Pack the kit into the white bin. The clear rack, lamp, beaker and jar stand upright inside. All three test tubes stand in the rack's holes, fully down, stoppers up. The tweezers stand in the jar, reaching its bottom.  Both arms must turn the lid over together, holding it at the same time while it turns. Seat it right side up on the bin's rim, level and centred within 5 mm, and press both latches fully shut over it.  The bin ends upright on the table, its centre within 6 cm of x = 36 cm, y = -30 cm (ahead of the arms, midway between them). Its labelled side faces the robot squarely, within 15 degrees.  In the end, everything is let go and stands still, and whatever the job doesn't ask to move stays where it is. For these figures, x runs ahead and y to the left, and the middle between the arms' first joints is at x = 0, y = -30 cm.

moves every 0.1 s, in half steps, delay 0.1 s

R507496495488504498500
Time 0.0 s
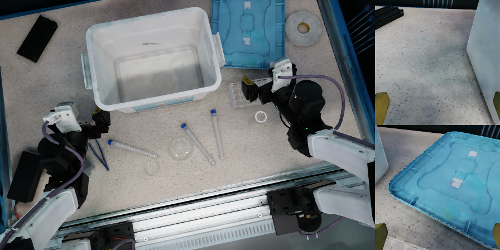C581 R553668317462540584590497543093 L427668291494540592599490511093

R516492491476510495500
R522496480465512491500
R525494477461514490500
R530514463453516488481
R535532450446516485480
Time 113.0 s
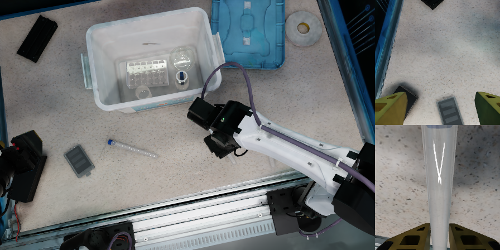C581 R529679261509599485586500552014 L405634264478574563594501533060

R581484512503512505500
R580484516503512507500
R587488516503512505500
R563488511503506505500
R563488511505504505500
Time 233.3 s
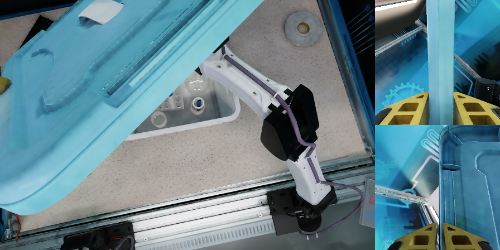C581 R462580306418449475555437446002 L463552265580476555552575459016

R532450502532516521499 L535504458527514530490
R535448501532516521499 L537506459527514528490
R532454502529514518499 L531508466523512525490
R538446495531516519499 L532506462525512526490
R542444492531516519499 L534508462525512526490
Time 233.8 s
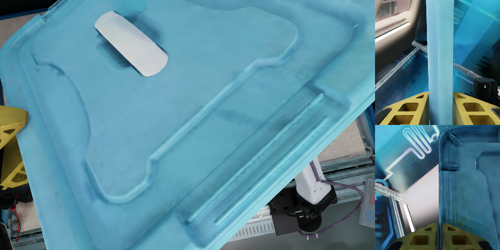C581 R468568304423445468558459430002 L470550257586476544538589474016

R540448494527516516499 L531508466522510523490
R546440487529516516499 L532504462524510521490
R545438481530516514499 L528502461523510519490
R545434479528516514499 L527500459523510519490
R545432479528516514499 L525496458521510517490
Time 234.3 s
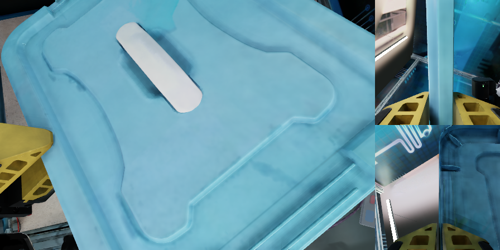C581 R474562302425444464558472423002 L475550254590478538531594484016

R538440481524514513499 L520498463517510516490
R534448484520514510499 L519500469514508513490
R531454488516512509499 L516500471512508513490
R529456488515512507499 L516500473510508510490
R527460489515512507499 L513500474510506510490
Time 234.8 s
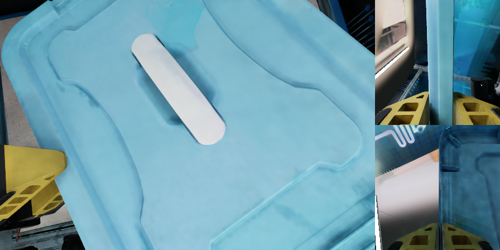C581 R478556299426445461556482419002 L478549250592478533526596492016

R526462491513512507499 L513502474510506510490
R526464491513512507499 L513502474508506510490
R524468495511510506499 L513502476508506510490
R519474498509510506499 L508502481504506509490
R514478501505508505499 L505504485502504509490
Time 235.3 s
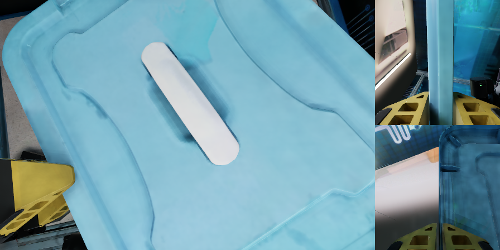C581 R481553297427445460554488417002 L480548248593478529524597497016

R512480502505508503499 L505504487501504506490
R512480502505508503499 L505502487501504506490
R512480502505508503499 L505502487501504506490
R512480502504508503499 L505502487501504506490
R510480502504508503499 L502504488499504506490
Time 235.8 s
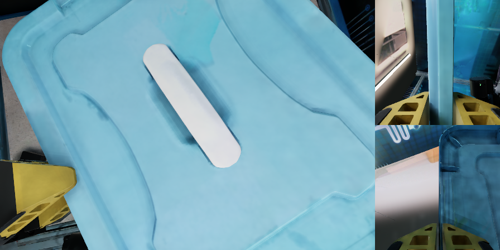C581 R481552297427445459554490417002 L480548247593479529522597498016

R505486503502506502499 L502504492
R500494510 L500506498
R497498514494502499499 L499506504492500498490
R497500516494502499499 L499506506494500499490
R497500514494502499499 L499506504494500499490
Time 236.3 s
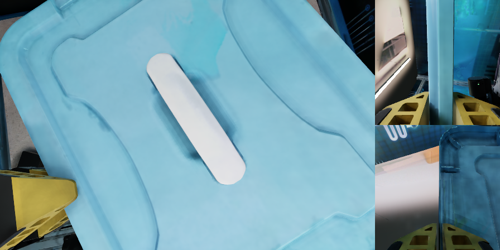C581 R483550295427446458553494415002 L481548245594481527520598501016

R497500514494502499499 L499506504494500499490
R497500514494502501499 L499506504494500499490
R498500512494502501499 L499506504494500499490
R498500512494502501499 L499506504
R500500512 L500506502
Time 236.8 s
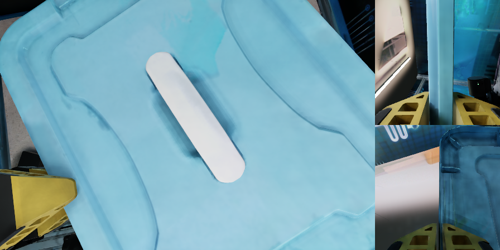C581 R482550295426447458553493415002 L480548245594480527520598501016

R500500510 L500506502
R500500510 L500506502
R500500508 L500506500
R501500504498500502499 L502506500
R500500498500500500499 L502506500
L500498500502502490490
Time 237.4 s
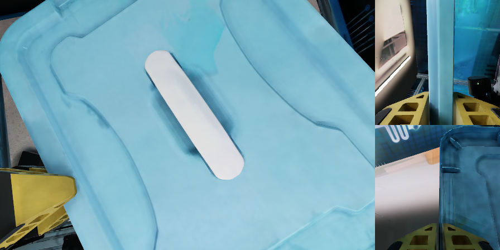C581 R482551296426447459553493415002 L480548246594480528521598500016

L498490500508500481490
R503498496 L498480500514498472490
R505494497 L498466498521498468490
R506490493501500506521 L499458496524496464490
R506486491503500507521 L498452491526496460490
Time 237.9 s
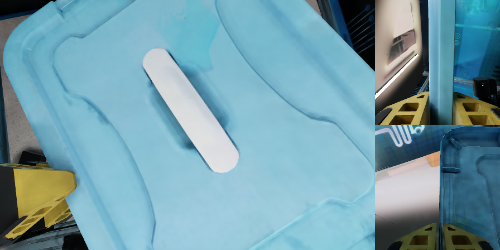C581 R481553297424449459552491415004 L480549247591470528531595503015

R523498498497498505515 L495456493523496468490
R540510506491494504500 L492466500517494477490
R542510506477490503500 L491474502511494486488
R544500507467486503500 L494474499515494489488
R539492500458484506500 L495472495518494491488
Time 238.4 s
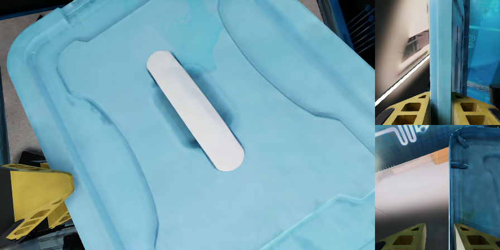C581 R484556300424446465551483416022 L481547247587459527542591504013

R537490499454482507500 L495470493520494492490
R535496499450480506500 L493472493520494494490
R533500497450480506500 L494474491518494493490
R534506495452478507500 L496478491515494497490
R535504489454476507500 L497484495511496498490
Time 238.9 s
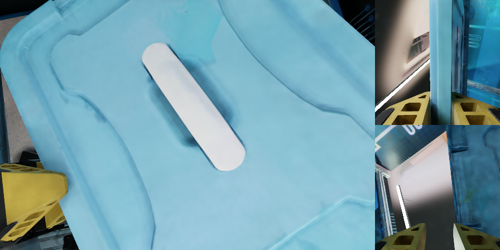C581 R487559304425437482555455429022 L480544246585454526545589510013

R538502485455476509500 L498490498
R538504481455474509500 L500496500
R539504479457474512500
R537502477457472512500
R537502479457472512500
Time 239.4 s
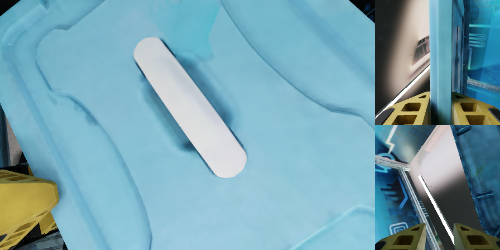C581 R492564306426433500559435452022 L480543246585453525545588515013

R535504479456470514500
R535504479456470516500
R535506479456470516500 L500502502
R533506478456470516507
R533506478458468518507
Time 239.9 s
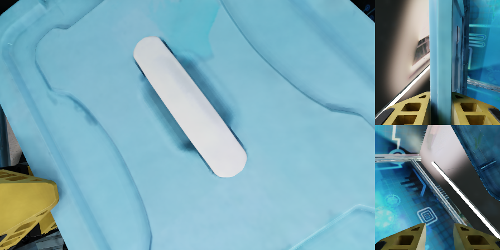C581 R496570308427433515563426477023 L480543246585453525545588515013

R531506480456468518508
R528512483456466518505 L500504502
R528514483454466517507 L500504502
R527516485454466517505 L500504502
R527520487453466519508 L502504502
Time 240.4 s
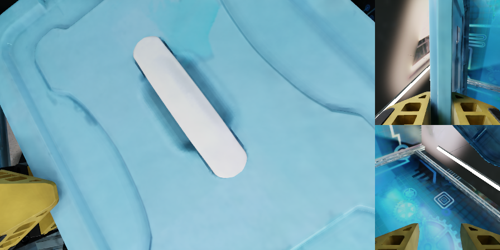C581 R501576308429436529569428509036 L480543246585453525545588515013

R527520487453466519506 L502502502
R529522489453466519508
R531522490453466521505
R531520488454466523507
R531522488454464523505
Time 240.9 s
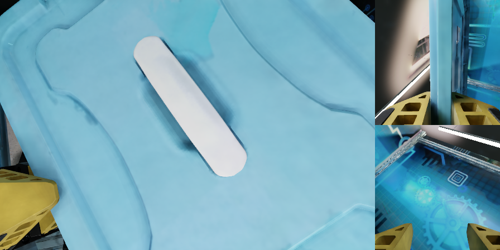C581 R506584309429442541571439535047 L480543246585453525545588514013

R529524486454464523508
R531526486454464523506
R530526484454464523508
R528526483454464523505
R526526483454464523508
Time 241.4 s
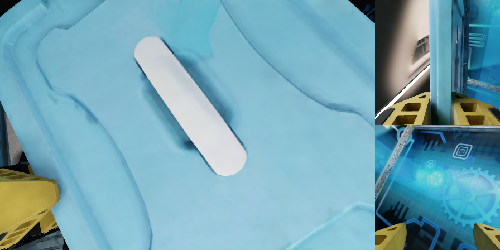C581 R513594311429451551570460559059 L480543246585453525545588514013

R522528480454462523505
R519526477457462522508 L503526513498488502490
R513524474460462518505 L508552530493476503490
R506512471470464516500 L509562535493472503490
R506512469468462518505 L504574550491462504490
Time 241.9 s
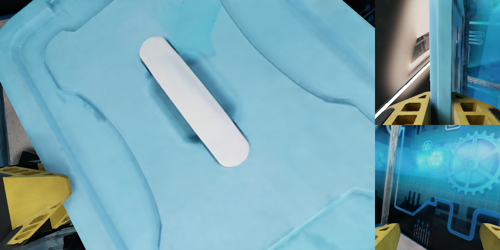C581 R520604313429464560567489573069 L482547247584455530543589514013

R508520469464460517505 L497578563489452504490
R512528472458460518508 L492578570487444502490
R512528472456460518506 L486574569487442502490
R508526469455460519508 L479566563492440500490
R508526469453460519505 L474560558496438501490
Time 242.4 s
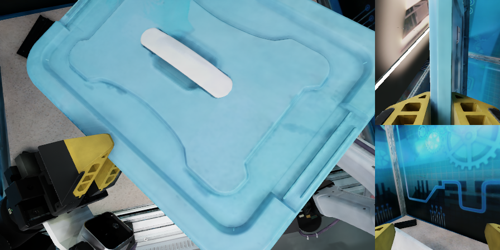C581 R526612314426474562561512578080 L483560257575461554538591514013

R506526469453460519505 L480566549497440505490
R506524469453460519500 L485568542496442507490
R496512469466464516500 L485544525503458507490
R497512467466464518500 L485542522505458505490
R499514467464464517500 L490542520507458504490
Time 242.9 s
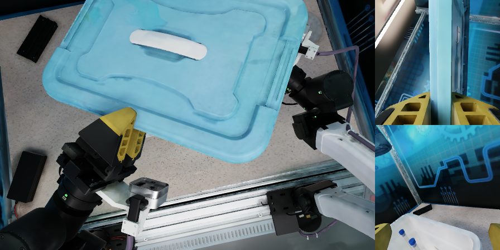C581 R531621314421488560552541575086 L483577268554473580526595515013

R504516470460466518500 L502554521505456503490
R504518470457466520500 L505556524505456503490
R494506468468468518500 L494524519511464498490
R494506468468468518500 L489514516513464497490
R496510469466468518500 L491512514514462493490
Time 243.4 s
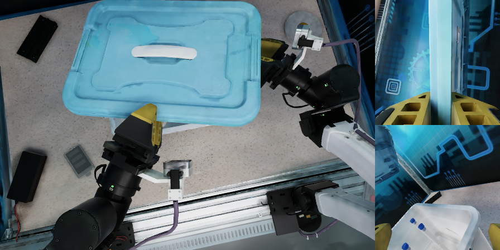C581 R535627314418497557544561566086 L487594273538486591512599510013

R495504473473470515500 L496504507516472491490
R495508473468470516500 L502522509509470494490
R493514474466468518500 L498528510507468493490
R492506478472472517500 L499510504510474490490
R492510480470472516500 L504524503507476493490
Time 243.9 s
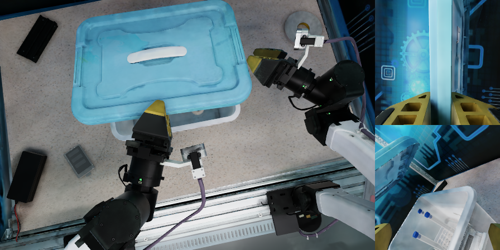C581 R538632312415504552536576553086 L489604277518491598503600508013

R491518482464470517500 L504532501507476495490
R491514484470472516500 L506524499507482493490
R493518486466470518500 L517526495507492493490
R493516484463468519500 L526518493512502490490
R495520485459468520500 L522520490513506488490
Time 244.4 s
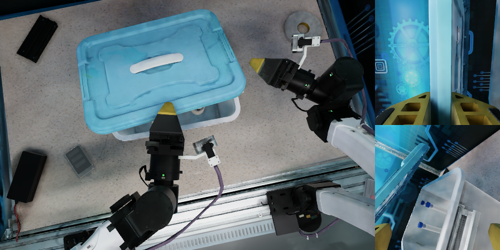C581 R540639311412510546529588537086 L492614278505495600497600505013

R495518487457468522500 L516528491512508490490
R491512484461468523500 L506526491510506490490
R491506486465468521500 L504518493510506490490
R491500486473470521500 L506510493510508492490
R490494488480474518500 L506506493510508492490
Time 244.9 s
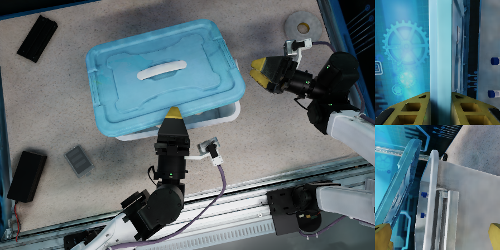C581 R541648310408515536520597511086 L494624278504496600495600504013

R492492490482476517500 L506498493510510492490
R493492493485478515500 L506494493510510492490
R495492497487480516500 L506488493510510490490
R496496499485482515500 L507488493510510490490
R496496499485482515500 L507488493510510492490
